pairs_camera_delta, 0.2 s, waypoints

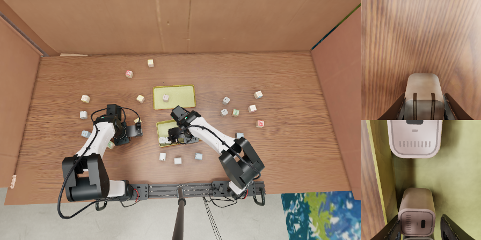R 42 81 908, 1 31 95, -18 -94 30, 36. L -276 89 916, -1 30 95, 24 92 -29, 29. Camera 932, 0 -29 -96

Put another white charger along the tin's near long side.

R: position x=+0 y=+0 z=+0 grip=-1 | L: grip=-8
